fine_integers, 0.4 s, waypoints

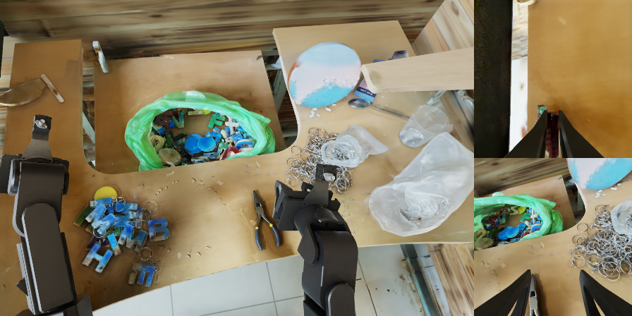R 486 -169 149, 82 7 -56, -4 -98 -19, 54. L 567 336 110, 46 47 -75, 7 -87 -50, 12. Camera 272 20 750, 42 -13 -90, -10 -99 10
48578,-16907,14927,-26477,1897,-13843,5387,56709,33553,11036,-25371,788,-6477,1232

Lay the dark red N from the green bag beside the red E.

53072,-12488,13427,-27698,292,-11752,5386,56728,32770,9916,-25660,912,-6428,5102
